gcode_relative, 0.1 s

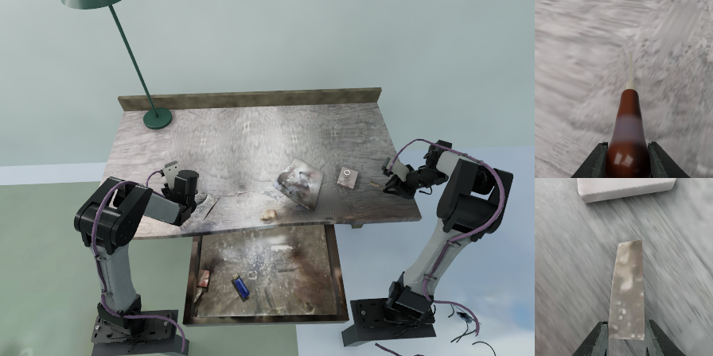R 380 -435 50, 30 44 -85, 83 -56 0, 20. L 451 292 42, 81 39 -44, 44 -90 0, 21. Camera -135 1 884, 57 -3 -82, -5 -100 0

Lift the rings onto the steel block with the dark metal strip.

T1 G91 G1 X-0.2 Y0.3 Z-1.9 A0.2 B-0.1 C-0.2 S0.0
T2 G91 G1 X0.0 Y0.0 Z0.0 A0.0 B0.0 C0.0 S0.0
